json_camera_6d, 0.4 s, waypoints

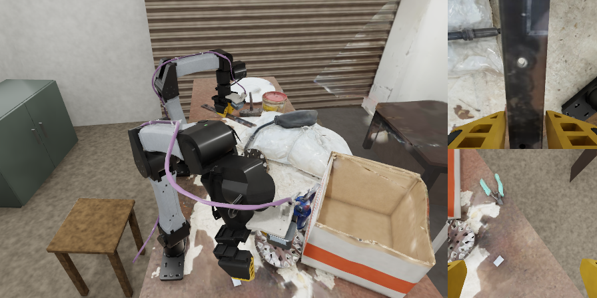R 68 196 523, 44 83 34, -45 53 -72, 92. L 12 -156 1202, 10 87 49, -68 42 -61, 29. Camera 798, 0 -81 -59
{"right": {"position": [0.068, 0.196, 0.523], "rotation": [0.779, -0.164, -0.605, -0.447, 0.532, -0.719], "gripper": 0.092}, "left": {"position": [0.012, -0.156, 1.202], "rotation": [0.730, 0.272, -0.627, -0.677, 0.419, -0.605], "gripper": 0.029}}

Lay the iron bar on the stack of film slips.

{"right": {"position": [0.068, 0.196, 0.523], "rotation": [0.779, -0.164, -0.605, -0.447, 0.532, -0.719], "gripper": 0.093}, "left": {"position": [0.015, -0.060, 1.050], "rotation": [0.514, 0.280, -0.811, -0.847, 0.313, -0.429], "gripper": 0.000}}
